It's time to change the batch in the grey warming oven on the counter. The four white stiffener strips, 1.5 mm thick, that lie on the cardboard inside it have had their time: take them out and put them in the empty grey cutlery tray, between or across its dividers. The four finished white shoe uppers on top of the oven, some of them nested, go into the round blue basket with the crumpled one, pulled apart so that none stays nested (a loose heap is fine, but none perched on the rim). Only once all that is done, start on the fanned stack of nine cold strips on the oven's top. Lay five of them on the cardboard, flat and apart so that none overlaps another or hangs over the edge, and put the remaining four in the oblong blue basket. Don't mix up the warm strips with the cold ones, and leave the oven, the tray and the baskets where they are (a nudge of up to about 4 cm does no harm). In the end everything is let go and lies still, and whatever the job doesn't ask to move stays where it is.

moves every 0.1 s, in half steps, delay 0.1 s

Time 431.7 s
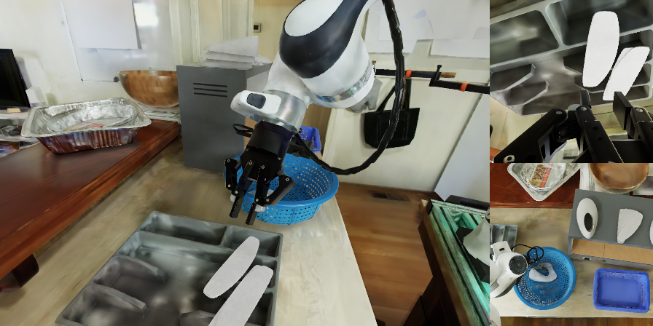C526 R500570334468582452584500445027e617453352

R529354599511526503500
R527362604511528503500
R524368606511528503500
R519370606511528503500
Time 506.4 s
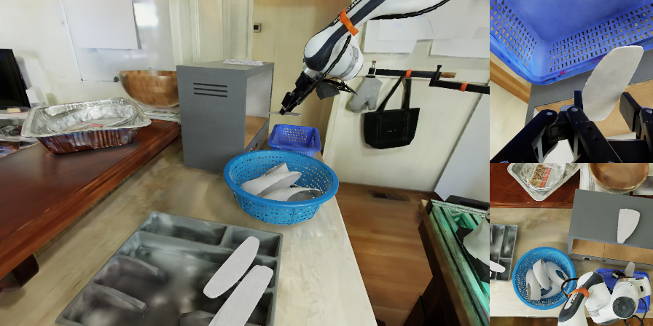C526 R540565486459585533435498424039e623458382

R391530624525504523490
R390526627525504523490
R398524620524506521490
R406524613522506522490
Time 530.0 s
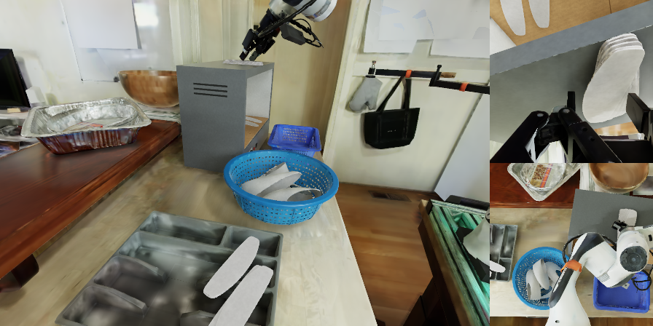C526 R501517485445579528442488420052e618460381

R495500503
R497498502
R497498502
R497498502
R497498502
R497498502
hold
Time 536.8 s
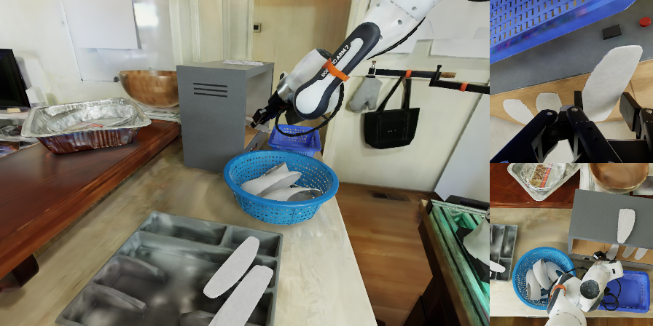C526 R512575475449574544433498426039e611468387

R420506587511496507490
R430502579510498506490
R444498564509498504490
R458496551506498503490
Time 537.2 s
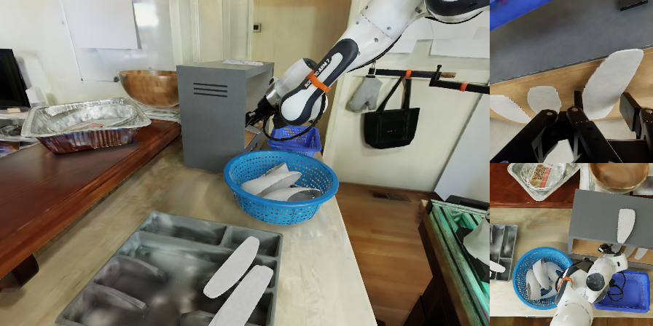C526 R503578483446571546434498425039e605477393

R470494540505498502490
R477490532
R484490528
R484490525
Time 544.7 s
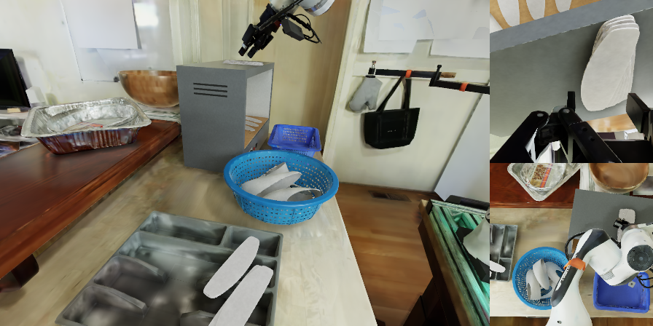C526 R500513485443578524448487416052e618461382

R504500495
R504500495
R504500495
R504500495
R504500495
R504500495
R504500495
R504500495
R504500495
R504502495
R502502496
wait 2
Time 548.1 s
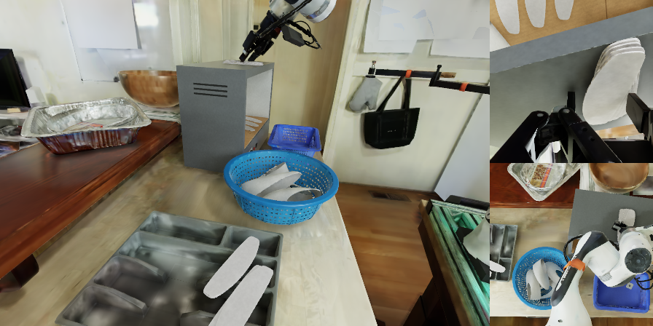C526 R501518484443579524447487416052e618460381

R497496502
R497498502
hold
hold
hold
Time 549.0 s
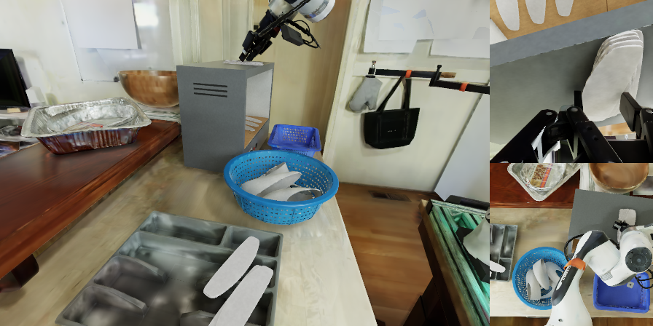C526 R500517485442578524448487416040e617461382

R503502498
R503502498
R503502498
R503502498
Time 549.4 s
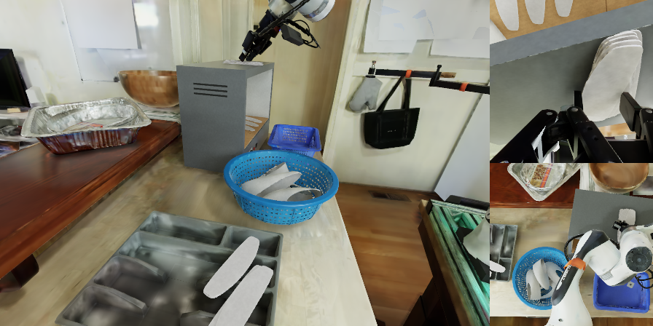C526 R500517485443578524448487415040e617461382

R504502500
R503502501
R503502501
R503502501
R503502501
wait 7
R508484498500500500489
R512468493
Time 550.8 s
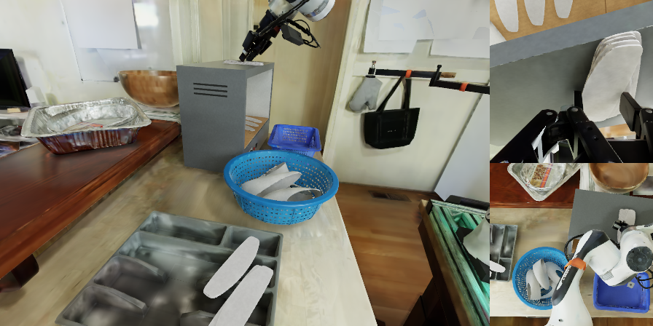C526 R500517485443579523448487415039e617461382

R538458481501502497490
R559450466502502496490
R602454440503506489490
R641466415503508485490
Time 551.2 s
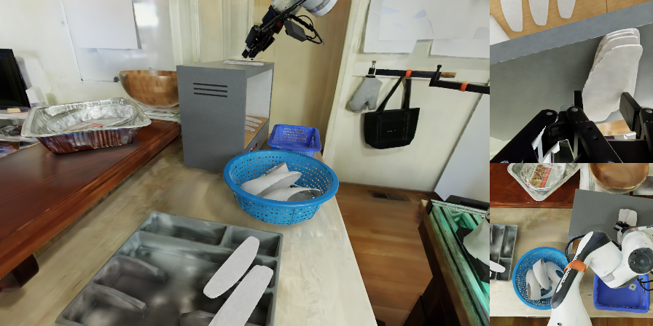C526 R504514484444579523448488415039e620459380

R668480395504512482490
R682490378503514480490
R664532368502514483490
R643570363501514486490
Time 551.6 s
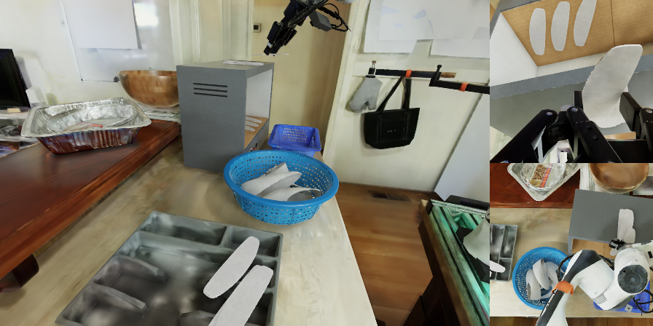C526 R524511475453584527445496417039e632450369

R594616373500514491490
R548646390501512497490
R513664405502510499490
R492668417503510501490
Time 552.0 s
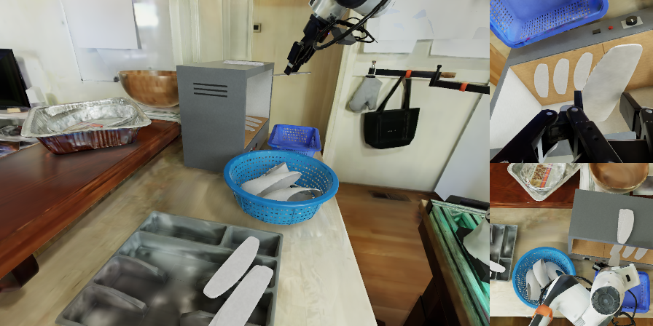C526 R538528460461588527441499419039e642446359

R473662432504510502490
R459658448502510503490
R432634481507508512490
R407612511514506520490
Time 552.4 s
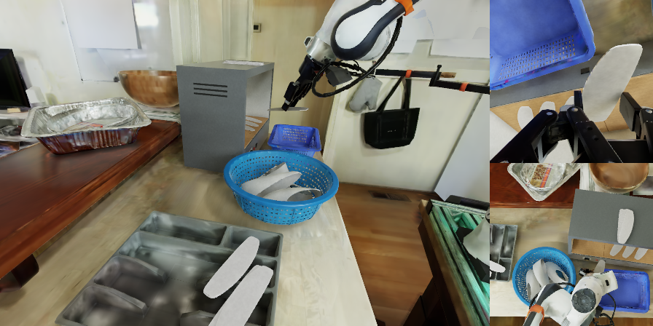C526 R536554450464589527439500421039e637448362

R387580544519504526490
R373560563521502529490
R362540576521502532490
R355530585521502532490
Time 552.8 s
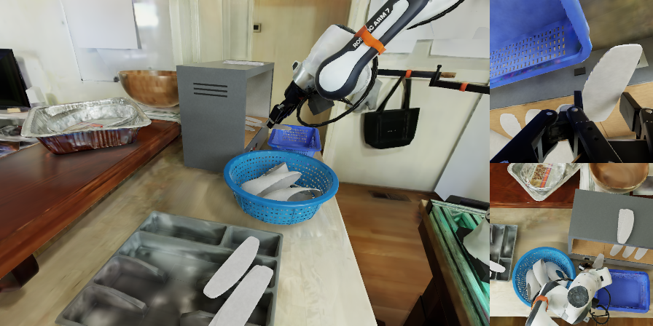C526 R524568454457583534439501421039e623455372

R360526582520502530490
R368522580518502531490
R383520566514502524490
R395516555509500520490
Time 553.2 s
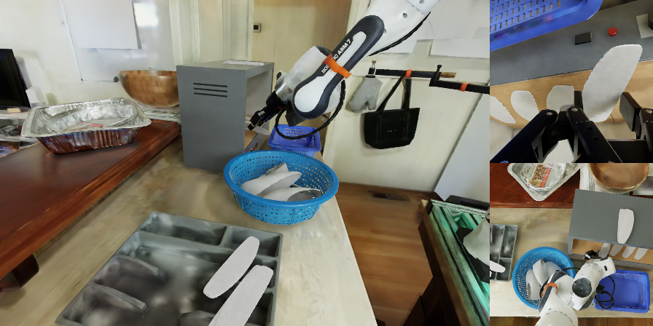C526 R509574466448575541439502421039e610465382

R413510545504502516490
R421504538503502514490
R440498527502502512490
R453496515501502511490
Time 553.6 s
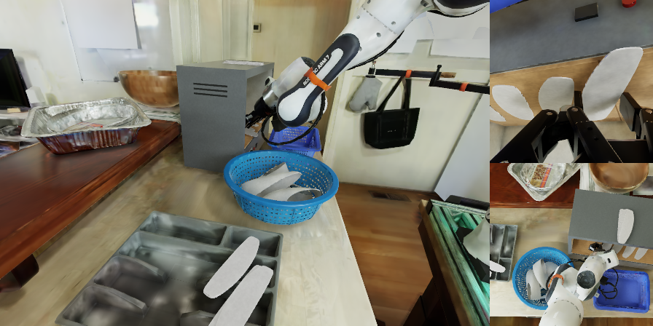C526 R499578473446572543439502421039e604474388

R466494505500502509490
R474492499500502509490
R479490496499502507490
R480488493499502507490
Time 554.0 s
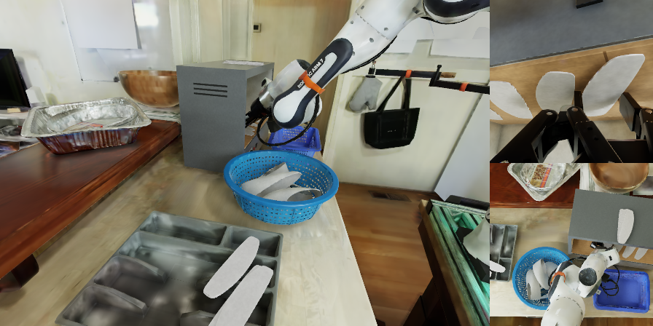C526 R497579475445571544439502421039e602477389

R480488493499502507490
R483490494499502507490
R487492494
R492494498
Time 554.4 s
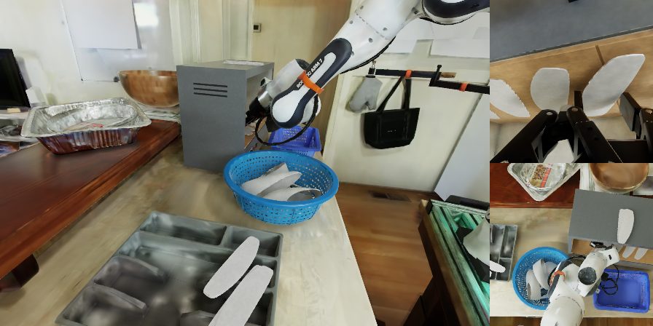C526 R495578474444571544439500421039e602477389

R497496499
hold
hold
hold
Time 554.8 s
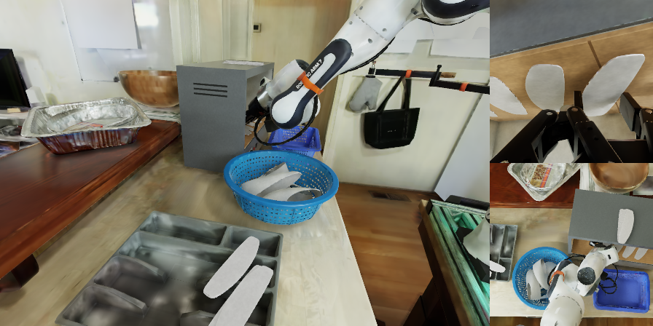C526 R494577474443569544438499421039e601477389

R503500501500498500514
R503500501500498500512
R503500501500500500512
hold
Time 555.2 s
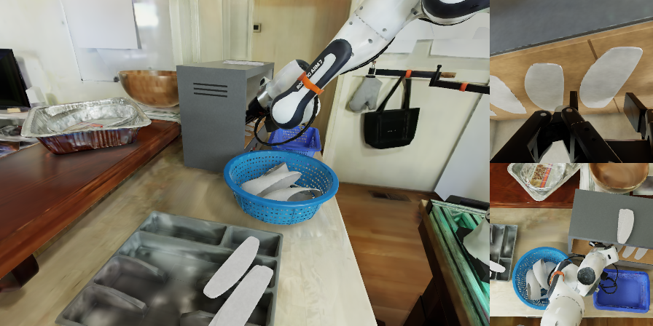C526 R494577474443569544439500421050e601478389

hold
hold
R516494488
R531486478
R554474458497500495500
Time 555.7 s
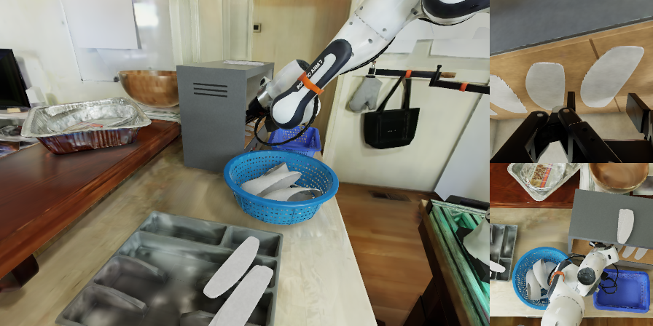C526 R494577474443569544439500421052e602477389

R577462440492500491500
R608440415484500479500
R634426396476500470500
R647398398470500464500
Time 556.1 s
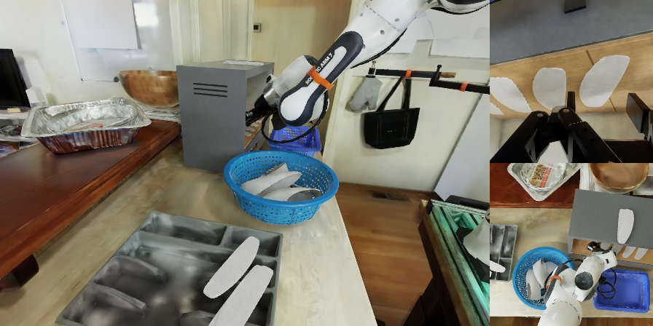C526 R501574469445572542439500421052e607470385

R654374406469500462500
R637348441475502473500
R617334471484500484500
R594334495489498493500
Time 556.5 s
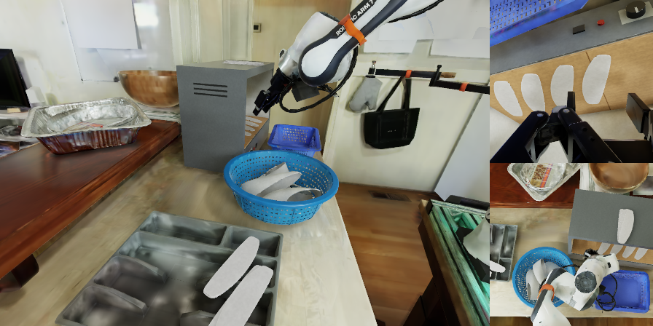C526 R516555461456583534437499422052e623455373

R574340509492496498500
R559342519493494499500
R546338529493494499500
R518346540492492502500
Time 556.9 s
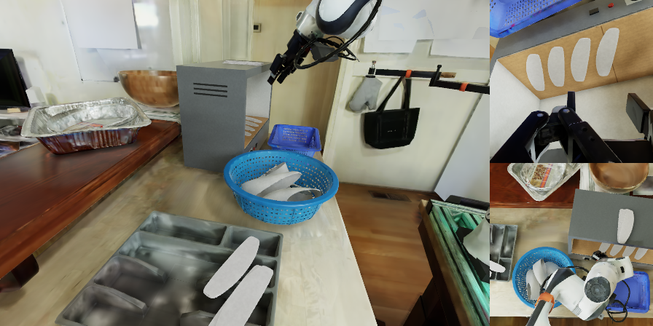C526 R527530465457584533436497423052e635449365

R491354549491488505500
R439398555493478508500
R397438561494470513500
R373482560496468514500
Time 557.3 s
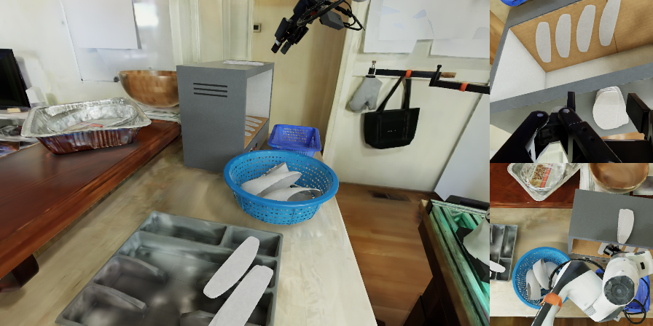C526 R526508473452582530439494421052e636448365

R367508562495468512500
R384526550498474508500
R397528538497478506500
R421528522498482504500
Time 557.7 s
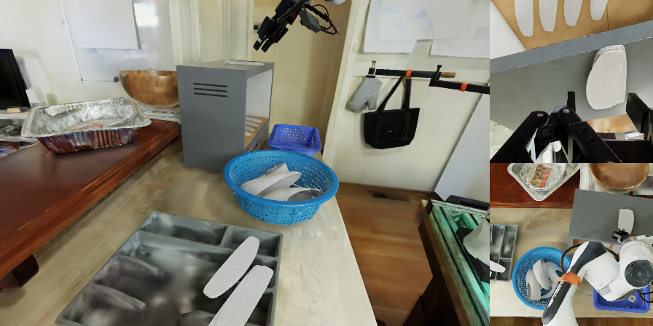C526 R511509482444579525448490415052e626454375

R440526511498486504500
R458514503497488502500
R471504498497490502500
R480496493497490502500
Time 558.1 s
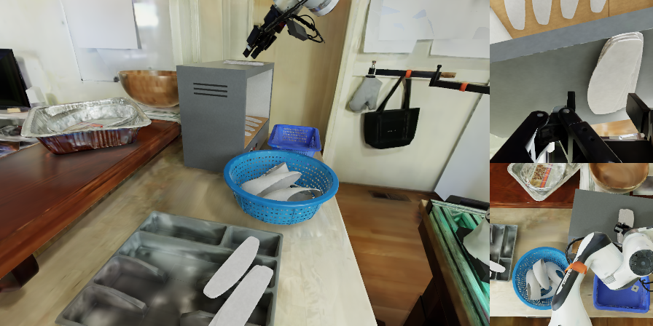C526 R503514485443579523451490414052e620459381

R485492490497492502500
R488492486497492502500
R489494485497492502500
R489494485497492502500
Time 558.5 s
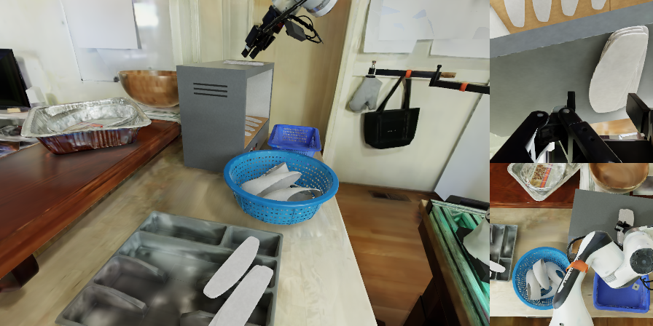C526 R502514486443579523451490413052e619460382

R492496486498492501500
R495498491500494500500
R498500497
hold
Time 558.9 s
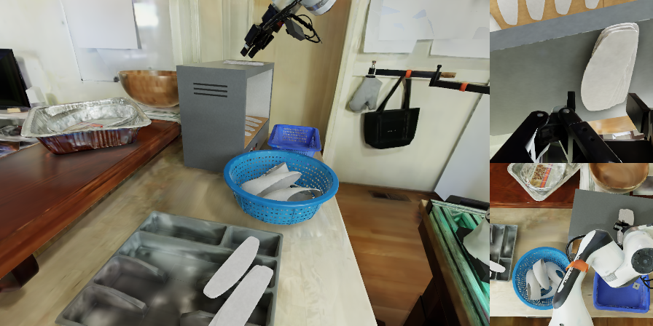C526 R501513484442578520454489412052e619460382

hold
hold
R500506500
R498512501
R498514501
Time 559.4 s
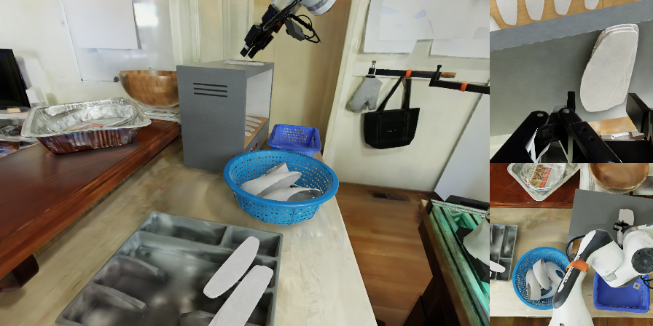C526 R501514484442579520455489412052e619460382

R498514501
R499512503
R499510503
R499510503
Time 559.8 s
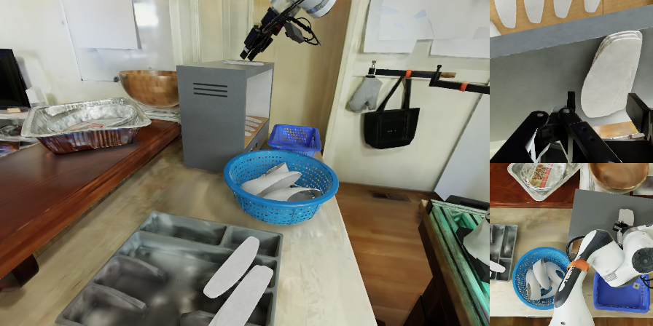C526 R501516484442579519455488412052e618461382

R499510503
R501508502
R501508502
R501504502
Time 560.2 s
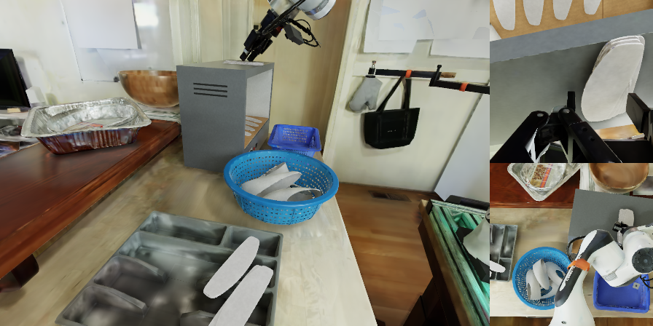C526 R500517484442579519455488411052e618461383

R501504502
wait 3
R502502503
R504502502
R503504501
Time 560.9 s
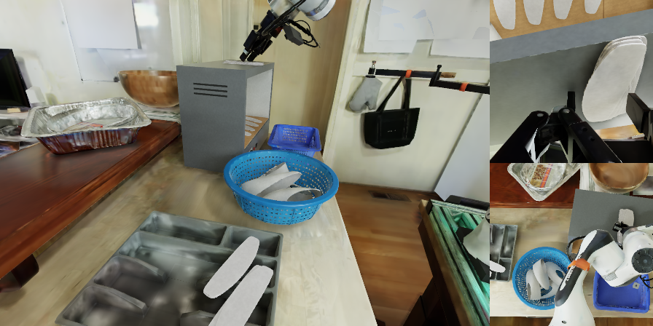C526 R500518484442579519455488412052e618461383

R503502498
R503500498
R505498497
R505498497
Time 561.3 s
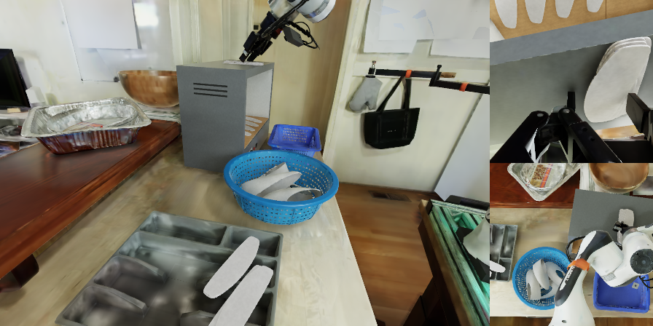C526 R500518485441578520454489412052e618461383

R505498497
R505498497
R505498497
R503498498
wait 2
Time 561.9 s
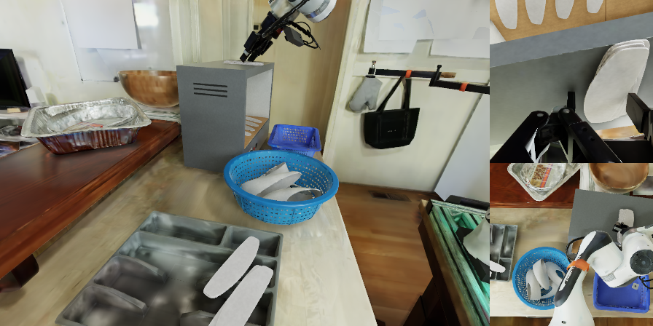C526 R501518484441578520454489412052e618461383

hold
R500500500499498498484
R500500500499498498484
R500500500497498499487
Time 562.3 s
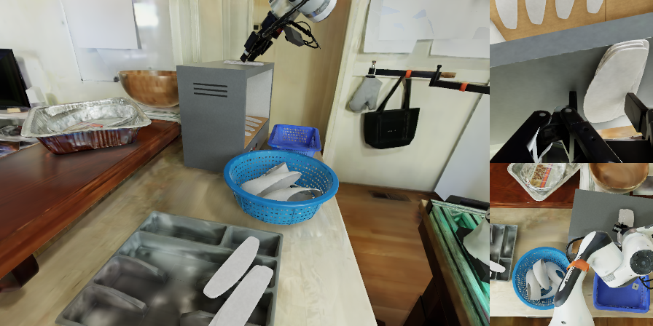C526 R501518484441578520454489412044e618461382

hold
hold
R499504498
R497504499
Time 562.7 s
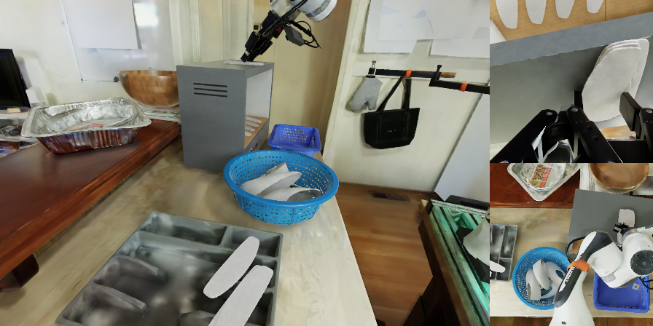C526 R501518484441578520455489412039e618461382

R497502499
R497502499
R496502500
R494502501
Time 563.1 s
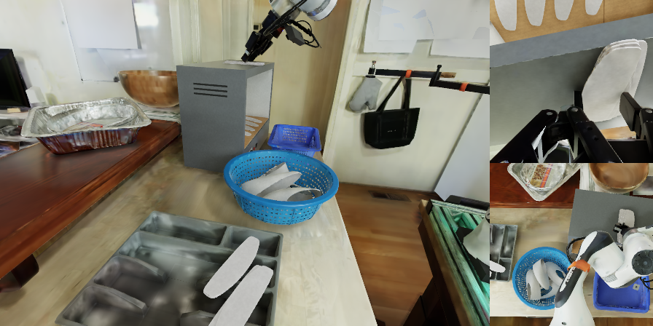C526 R501518484442579519455488411039e618461383

R495502503
R495502503
R495502503
R495502503
R497502502
R498502504
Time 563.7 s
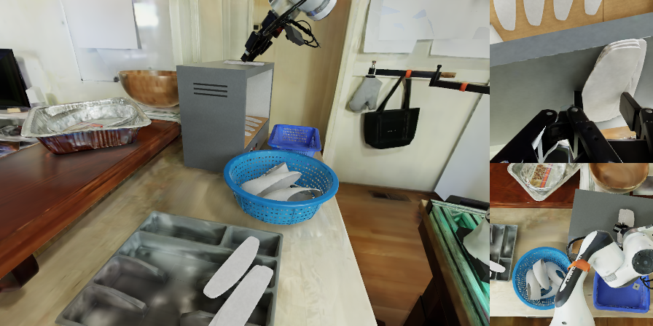C526 R501518484442579519455488411039e618461383

hold
hold
hold
hold
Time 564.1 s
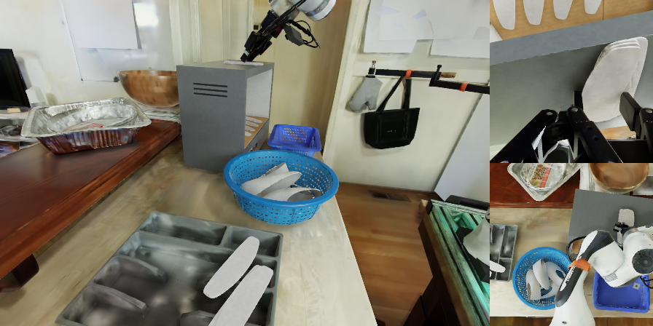C526 R501518484441579519455488411039e618461383

R508486498502502499489
R513468495
R536458482
R559450471502502495490
R606452444503504489490
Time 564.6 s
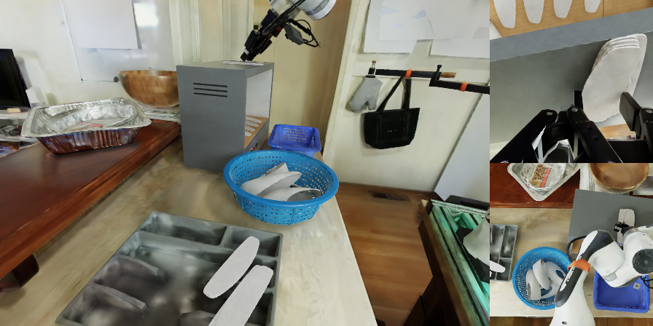C526 R501516484441579519455488411039e619460382

R651462421505506484490
R680476400506508478490
R696486384506510478490
R683526373502518478490
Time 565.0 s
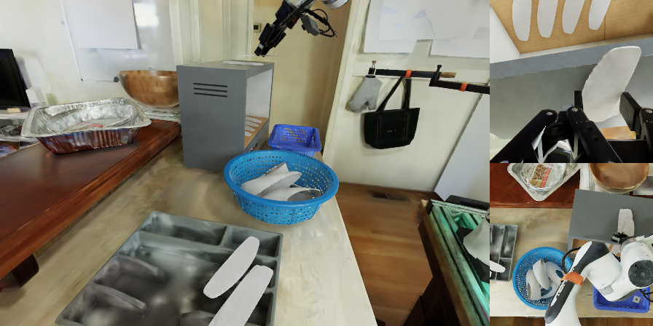C526 R515512478447582521454494411039e628453374

R662564369501524481490
R613612378498530485490
R568642392500534491490
R531664404499536494490
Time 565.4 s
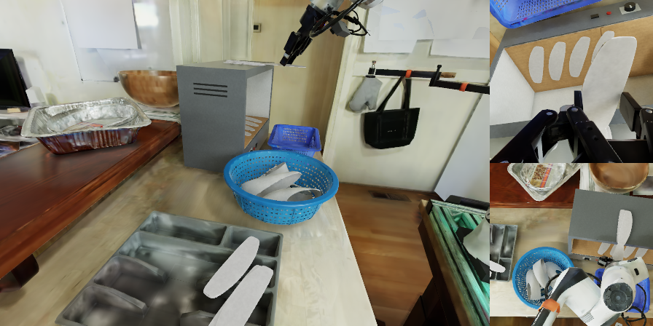C526 R535520464458587525446498416039e640447361

R512674412499536494490
R493666428500536496495
R476656442499536498500
R446630466505520509500
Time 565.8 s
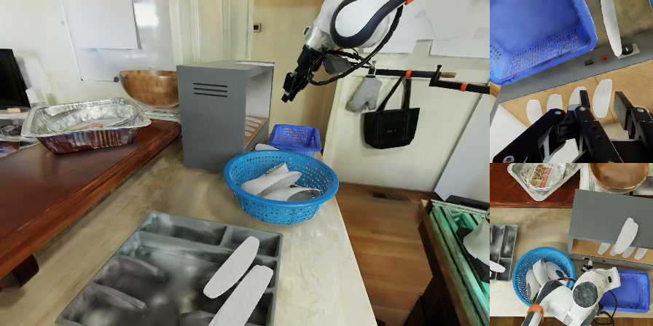C526 R536548451468590528433500426028e638447360

R500500500500500500500
R500500500500500500500
R510470506
R509474495
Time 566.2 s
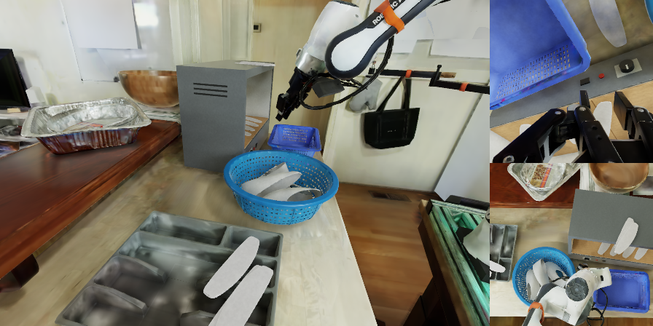C526 R533559449470591529430500429028e633449365

R507480489
R508480491
R509480492
R510480494
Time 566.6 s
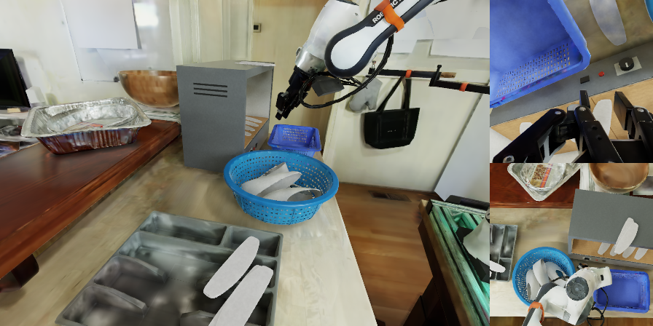C526 R533558449470591529430500429028e633449365

R510482494
R510488494
R508494493
R508502493
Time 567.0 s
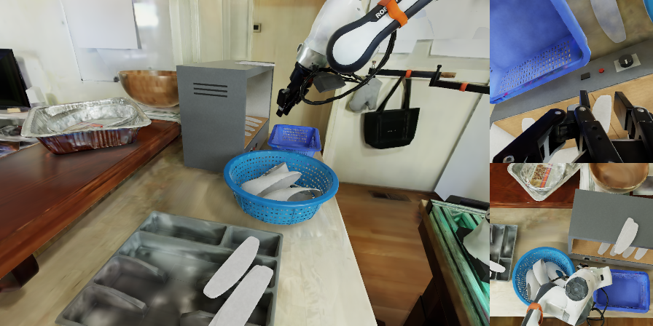C526 R533556449470591530430500429028e634449364

R504506495
R502506499
hold
hold
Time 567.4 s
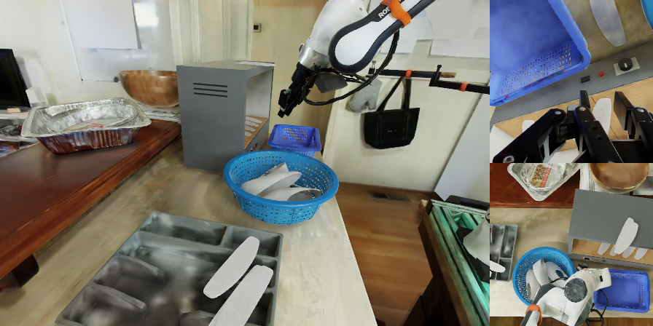C526 R534556448471591530430501429028e635448363

R497498502
R497498502
R496504500498510501500
R496510498493518499500
